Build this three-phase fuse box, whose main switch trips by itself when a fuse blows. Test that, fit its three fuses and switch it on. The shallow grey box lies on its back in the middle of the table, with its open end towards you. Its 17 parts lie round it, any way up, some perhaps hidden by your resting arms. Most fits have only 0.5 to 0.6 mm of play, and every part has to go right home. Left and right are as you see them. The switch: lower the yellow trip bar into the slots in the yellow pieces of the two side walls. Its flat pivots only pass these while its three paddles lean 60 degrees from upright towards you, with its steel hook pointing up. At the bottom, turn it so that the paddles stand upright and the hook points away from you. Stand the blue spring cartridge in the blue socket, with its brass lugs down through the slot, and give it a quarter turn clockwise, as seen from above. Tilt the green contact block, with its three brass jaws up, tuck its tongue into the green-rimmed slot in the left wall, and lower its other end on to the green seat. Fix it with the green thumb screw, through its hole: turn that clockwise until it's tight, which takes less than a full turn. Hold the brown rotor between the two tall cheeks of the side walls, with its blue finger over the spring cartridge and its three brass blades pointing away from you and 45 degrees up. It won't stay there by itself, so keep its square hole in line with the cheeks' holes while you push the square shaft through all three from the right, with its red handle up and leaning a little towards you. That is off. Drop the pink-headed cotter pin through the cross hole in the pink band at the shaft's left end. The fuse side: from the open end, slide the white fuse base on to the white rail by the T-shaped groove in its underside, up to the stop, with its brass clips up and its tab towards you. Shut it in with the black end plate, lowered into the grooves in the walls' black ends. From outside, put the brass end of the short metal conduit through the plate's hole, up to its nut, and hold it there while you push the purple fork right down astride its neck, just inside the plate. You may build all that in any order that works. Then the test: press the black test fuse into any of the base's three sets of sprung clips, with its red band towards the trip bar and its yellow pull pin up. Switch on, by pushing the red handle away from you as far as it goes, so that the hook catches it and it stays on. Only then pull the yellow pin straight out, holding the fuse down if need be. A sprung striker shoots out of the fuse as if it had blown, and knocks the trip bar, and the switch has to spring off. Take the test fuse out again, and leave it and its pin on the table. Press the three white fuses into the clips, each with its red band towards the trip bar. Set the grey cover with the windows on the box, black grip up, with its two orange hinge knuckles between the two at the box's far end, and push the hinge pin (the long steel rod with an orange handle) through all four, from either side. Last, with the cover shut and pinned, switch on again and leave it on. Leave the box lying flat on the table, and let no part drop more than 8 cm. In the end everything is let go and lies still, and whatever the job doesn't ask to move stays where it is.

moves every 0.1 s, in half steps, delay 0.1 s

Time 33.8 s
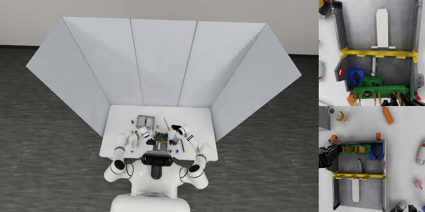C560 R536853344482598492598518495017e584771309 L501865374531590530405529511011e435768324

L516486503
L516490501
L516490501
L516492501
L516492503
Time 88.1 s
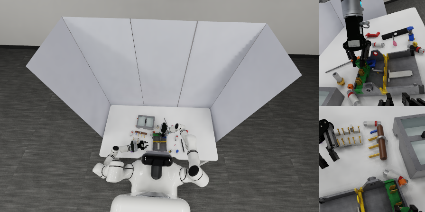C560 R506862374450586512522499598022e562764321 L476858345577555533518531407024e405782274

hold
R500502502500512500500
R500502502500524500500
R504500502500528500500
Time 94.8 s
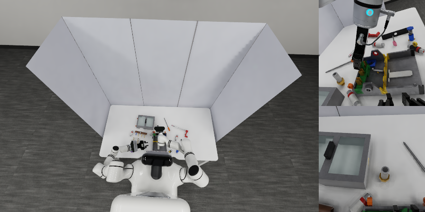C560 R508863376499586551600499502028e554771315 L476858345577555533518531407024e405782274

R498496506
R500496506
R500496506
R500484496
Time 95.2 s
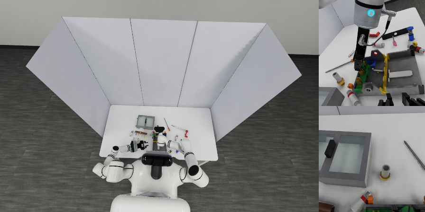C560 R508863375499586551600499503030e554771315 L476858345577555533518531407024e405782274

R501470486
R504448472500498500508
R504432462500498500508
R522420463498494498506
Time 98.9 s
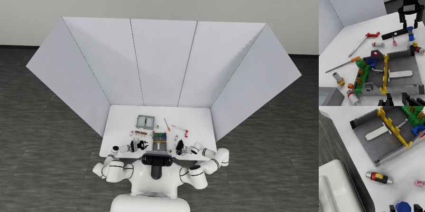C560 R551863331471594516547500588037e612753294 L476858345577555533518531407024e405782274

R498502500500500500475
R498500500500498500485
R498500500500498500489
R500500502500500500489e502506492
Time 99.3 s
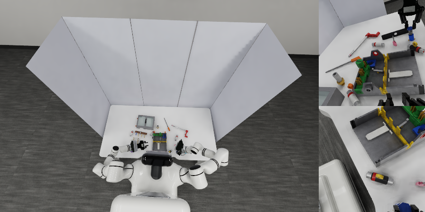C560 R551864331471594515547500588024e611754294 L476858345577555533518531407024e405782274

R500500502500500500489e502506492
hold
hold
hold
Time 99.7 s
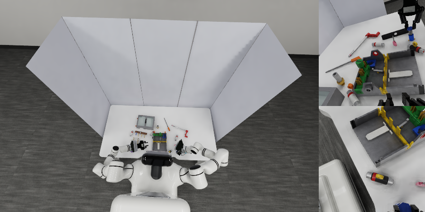C560 R551864331471594515547500588024e611755294 L476858345577555533518531407024e405782274

hold
R500484500
R500468500
R502448502
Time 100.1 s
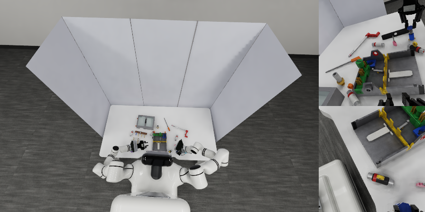C560 R550862330470594515547501588024e612753294 L476858345577555533518531407024e405782274

R504434506
R499436516
R493446522
R471462544502502500490e486496531
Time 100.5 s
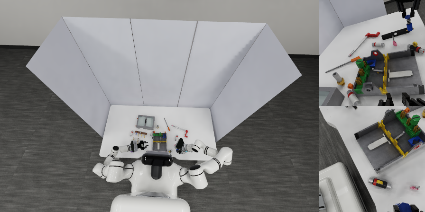C560 R549850332470594515547501588024e613747296 L476858345577555533518531407024e405782274

R456476563e469512548
R434482576
R425482585500500500490
R417482591
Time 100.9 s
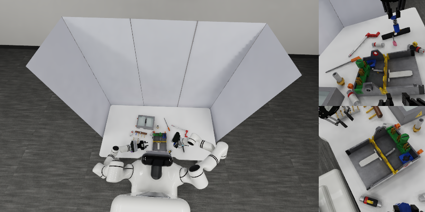C560 R541845345472595516549500587024e606747306 L476858345577555533518531407024e405782274

R417484587502500502490
R425484579
R432486570500500502490
R445500555
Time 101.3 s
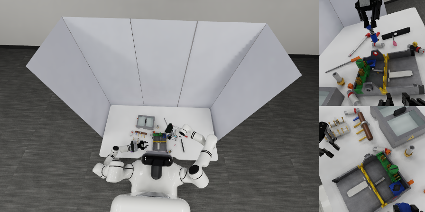C560 R527842363471594517550499587024e592749318 L476858345577555533518531407024e405782274

R456512539
R473532520
R483546509500502500490
R490542499e479536491
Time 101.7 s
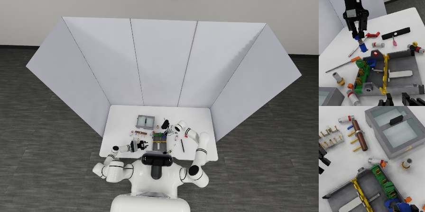C560 R520847371471594517551499586024e582752323 L476858345577555533518531407024e405782274

R494532496e487532491
R498518496
R500506498
hold
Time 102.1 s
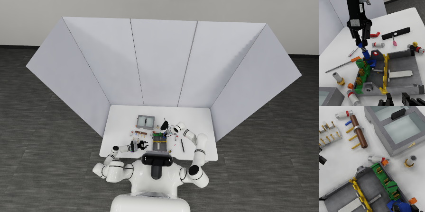C560 R519852371472594517551500586024e579756322 L476858345577555533518531407024e405782274

hold
R500506500
R500510500
R500522498
R500534498
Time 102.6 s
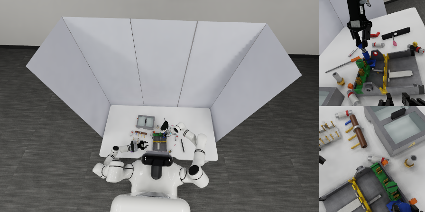C560 R519853371471594518551500586024e578757321 L476858345577555533518531407024e405782274

R502532496
R500524498
R498516498
R498512496
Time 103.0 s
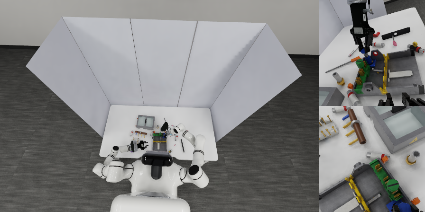C560 R519859371472594518551499586024e576760320 L476858345577555533518531407024e405782274

R500508498
R502508500
R500506500
hold
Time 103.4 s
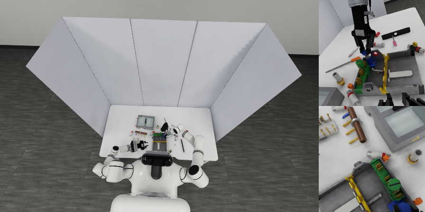C560 R519860371472594517551500586024e576761320 L476858345577555533518531407024e405782274

hold
hold
R500504500
R500508500
R500508500
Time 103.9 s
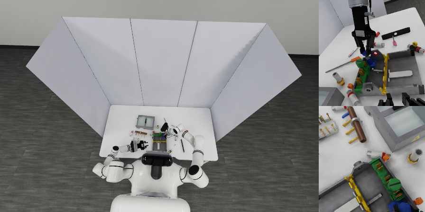C560 R519861371472594517551500586024e575761320 L476858345577555533518531407024e405782274

R500508500
R500506500
hold
R500500500500512500490
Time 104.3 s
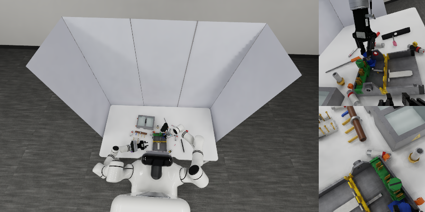C560 R519862371472594517551500586024e575762320 L476858345577555533518531407024e405782274

R500500500500526500490
R500498500500538500490
R500498500500548500490
R500500498502552498490
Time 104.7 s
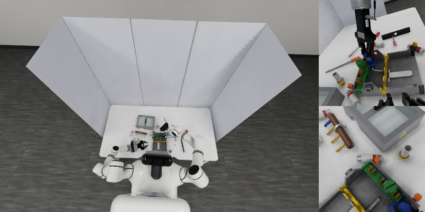C560 R519862371476594523571501570024e575763319 L476858345577555533518531407024e405782274

R500502498502552498490
R498502498502560498490
R498500498500570498490
R498500498500562496490e443528489
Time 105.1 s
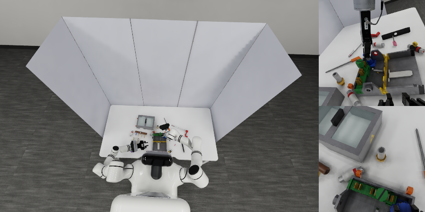C560 R519862371489594532596501529024e570766318 L476858345577555533518531407024e405782274

R498500498500556496490e441522492
R498502498502540498490
R498500498500524498490
R500500498500512498514
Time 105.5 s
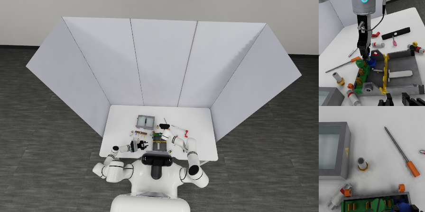C560 R519862371502594533600500492024e561769317 L476858345577555533518531407024e405782274

R498500498500504498506
hold
hold
hold
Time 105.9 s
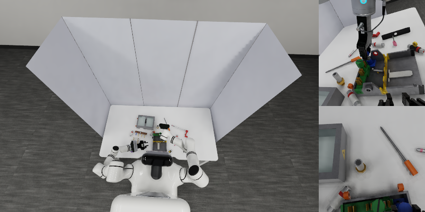C560 R519863371504594533599499489031e559769317 L476858345577555533518531407024e405782274

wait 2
R500500500500484500500
R500500500500470500500
R508500502500452502500
R506500504500432502500e565478508
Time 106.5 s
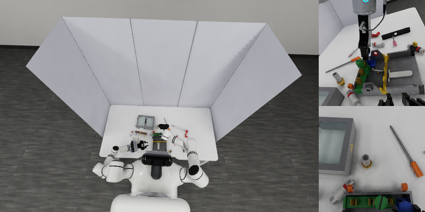C560 R518862370499594533600499507030e563769317 L476858345577555533518531407024e405782274

R506500506500436502500e557474509
R506496508500442502500
R506498504500460502500
R506498504500478502500
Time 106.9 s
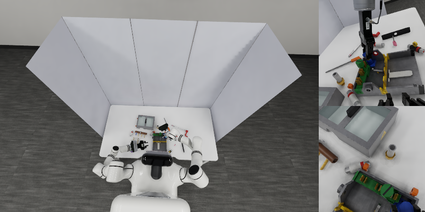C560 R518862370483594529585499552030e573765319 L476858345577555533518531407024e405782274

R506500502500488500483
R506502502500498500483
R502502500500500500489
R502500500500500500490
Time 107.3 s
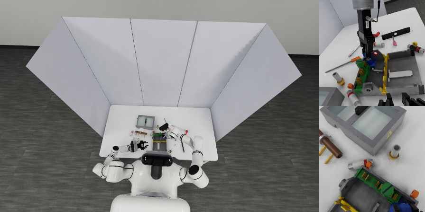C560 R519862371481594527581499558024e574764319 L476858345577555533518531407024e405782274

R502500500500500500490
hold
R502500500500514500490
R502500500500530500490
R500502500500548498490
R500502500500566498490
R498500498502564496490
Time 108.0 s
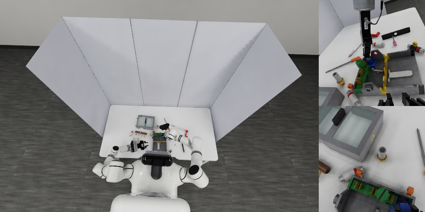C560 R519862371489594531595501530024e570766318 L476858345577555533518531407024e405782274

R498500498502558496490
R498500498500540498490
R498500498500526498490
R498500498500514498490
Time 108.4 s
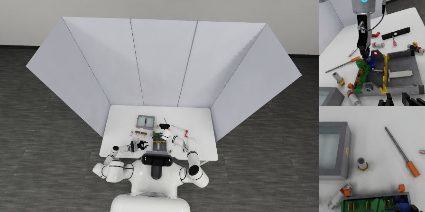C560 R519862371503594533600500493023e561768318 L476858345577555533518531407024e405782274

hold
hold
hold
hold
R500500498500500500514
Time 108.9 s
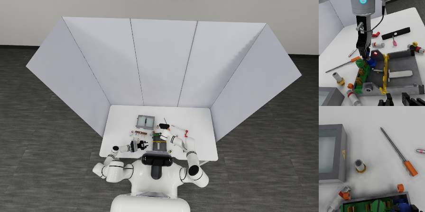C560 R519862371505594533599499489023e559768318 L476858345577555533518531407024e405782274

R500500498500500502508
R500500500500500500505
R504500504
hold
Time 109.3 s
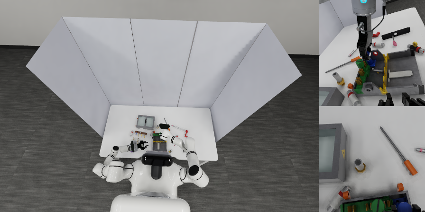C560 R519862371505594533599499489032e559768318 L476858345577555533518531407024e405782274

hold
R498486494 L488500505498500506500
R497472490 L476502507497500512500
R503448486 L457504513495502524507
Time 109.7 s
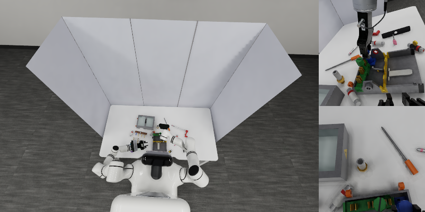C560 R518860369504594533599499489032e560768318 L475858345575558533518530406024e403780276

R505432480 L443506515492504531507
R508436473500498500500 L425504525492508539495
R512448469500496502500 L415504525491508545491
R525474450500490504500 L412502529491510547494
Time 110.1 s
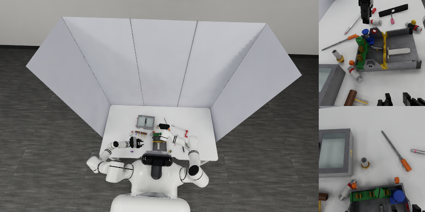C560 R518848364503594533600500491032e566765319 L462859348560576526511524404025e395771285

R536496432500486506500 L412504529489512547500
R551514413500482508500 L414502529487510545500e506460574
R554520407501478510500 L413502527487510545500e518470571
R554522401501476512500 L417504527487508543500
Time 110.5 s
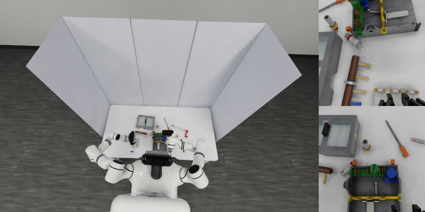C560 R523847348492594533600507505032e582767312 L444861353533593514499515401021e393760300

R550518401503474512500 L421502527486508541500
R550516399503474512500 L435502520488506533500
R548514401505474514500 L451500517490504527500
R546514403507472514500e590462360 L467502510491504519500
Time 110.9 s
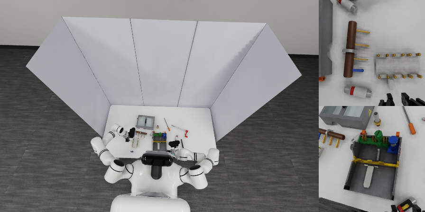C560 R531851326475592532595516527032e602766294 L428861358507600504492504400021e399756313

R546514403507470514500e574448357 L479500509495504512500
R539514416507476514500 L488502503498500506500
R536514434507478512500 L498500500
R525510454504482508500
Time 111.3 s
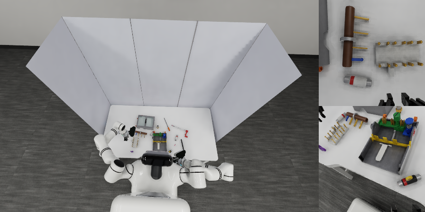C560 R536852309458585530584525548032e616757271 L424861359500600501490501400021e402755317

R520508469504488504500
R509504485502494502500e503492478
R508504494
hold
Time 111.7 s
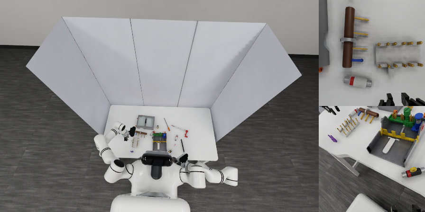C560 R539853303453583529579526555032e618752265 L425861359500600501490501400021e402755317

R504502498
R504502498
R504502500
hold
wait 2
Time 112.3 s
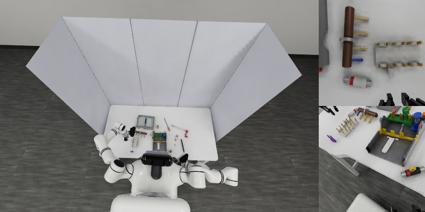C560 R539854303453583529580526555032e618752265 L425861359500600501490501400021e403755317

hold
L510508499
L520514497498502500500
L538526496
L548534497
L536542498
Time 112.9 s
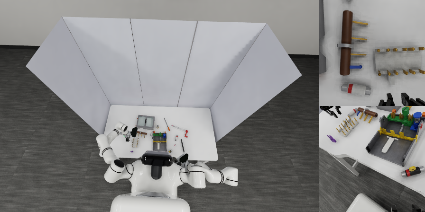C560 R539854303453583529580526555032e618752265 L429865358499600500490500400021e406758318

L518546501
L504538500
L504528500
L502520502
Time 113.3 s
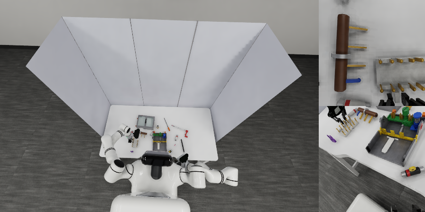C560 R539854303453583529580526555032e618752265 L433873358499600500490500401021e411763319

L502516500
L502508500500500498479
L502502500500500498479
L502500500500500500490
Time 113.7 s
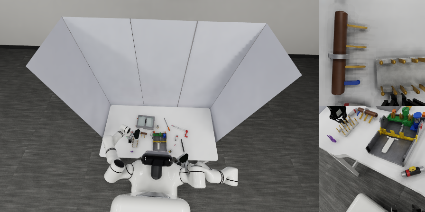C560 R539854303453583529580526555032e618752265 L433876358500600500489500401009e413764318

L502500502500500500493
L502500502500500500493
L502500502500500500493
hold
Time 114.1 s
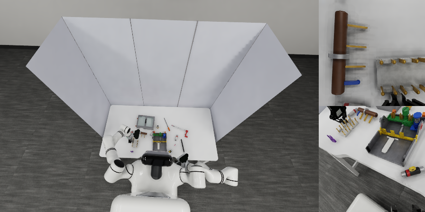C560 R539854303453583529580526555032e618752265 L433876358500600500489500401008e413764318

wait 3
L502482500
L502466500
L496442500
L496426500
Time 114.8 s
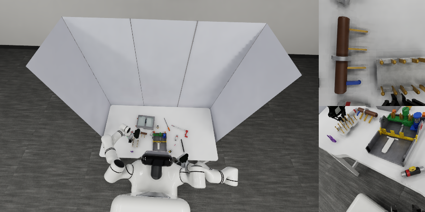C560 R539854303453583529580526555032e618752265 L433871358500600500490500401008e410762319

L512414493500488500493
L527408482500478500493
L543406475500474500493
L546408469500468500493
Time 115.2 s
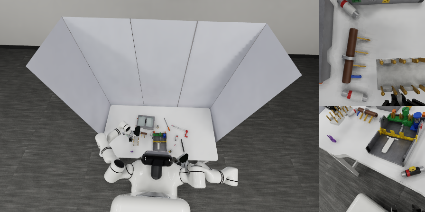C560 R539854303453583529580526555032e618752265 L438854355500600499503499400008e404753320

L556416465500464500493
L558422462498460502493
L570436458500456500493e525500519
L573450456500454500493e535512520
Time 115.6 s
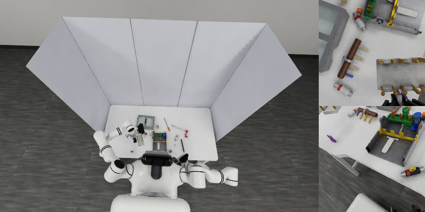C560 R539854303453583529580526555032e618752265 L450837347500600499535499406008e405748323

L577470449498452500493
L581480453500450502493
L583496451500452502493
L583508449500452500493
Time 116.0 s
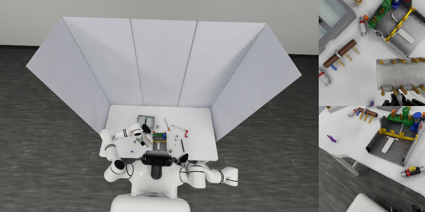C560 R539854303453583529580526555032e618752265 L467831337500600498570499428008e415752327

L579524449500452502493
L579534451500454502493
L575552453500456500493
L570564458500460500493
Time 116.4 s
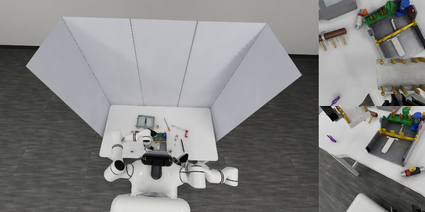C560 R539854303453583529580526555032e618752265 L484837327500600498592499460008e431760328

L566576460498462502493
L564582462498464502493
L552584467500470500493
L542584471500474500493
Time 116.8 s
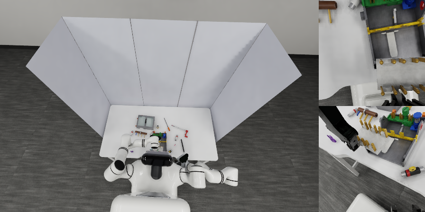C560 R539854303453583529580526555032e618752265 L497853319500600498599500488008e444770322

L519576483500482502493
L503568490500492500493e509508489
L492550498e500498504
L488532503
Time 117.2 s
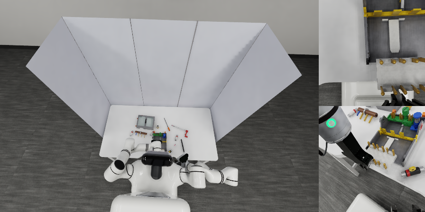C560 R539854303453583529580526555032e618752265 L501868316500600498600500499008e449775317

L492514504
L494504502
L498500504
L498502502
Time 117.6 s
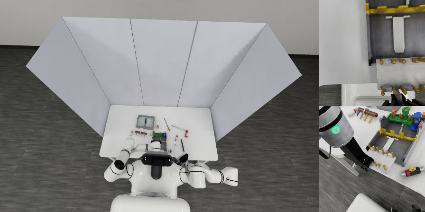C560 R539854303453583529580526555032e618752265 L500871316500600498600500499008e449775317

L498500502
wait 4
L496508500
L492514502498498500493
L492516504
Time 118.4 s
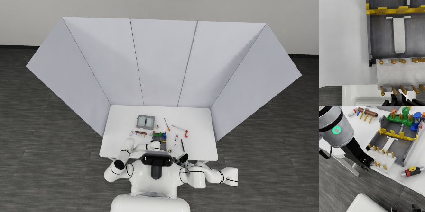C560 R539854303453583529580526555032e618752265 L500872316500600498600500499008e449775317

L496512504e507488512
L500506504e509484515
L501502510
L501500510
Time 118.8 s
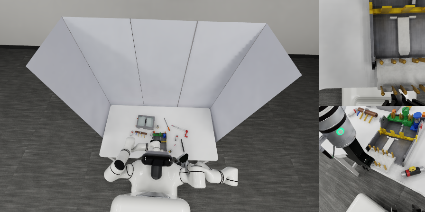C560 R539854303453583529580526555032e618752265 L499874317500600497600500500008e449774318

L499500510
L501500512
L501500510e509484513
L502500508e509482515
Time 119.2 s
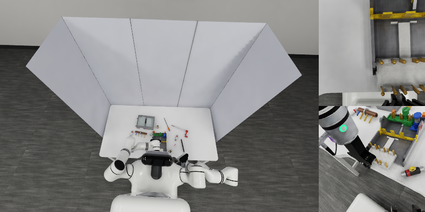C560 R539854303453583529580526555032e618752265 L499874319500600497600500500008e449773319

L499500510
L498500506
hold
hold
